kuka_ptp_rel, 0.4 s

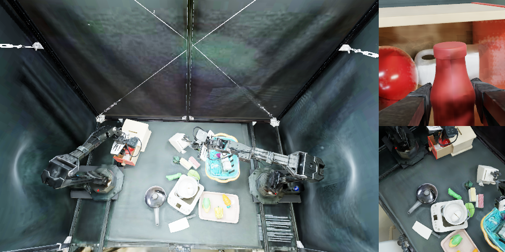R joints -20 -12 23 2 24 -2, 147 -23 263, 25 76 -59, -95 32 1, 0. L joints 68 -18 46 -15 71 85, 161 357 95, -24 -15 -96, -95 22 21, 26. Camera -223 -1 1229, 45 -1 -89, 2 -100 2

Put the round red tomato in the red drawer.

R: GRIP(0.5)
L: PTP_REL {A1 0.25, A2 4.25, A3 2.54, A4 -0.83, A5 -4.98, A6 1.80}
L: GRIP(0.0)
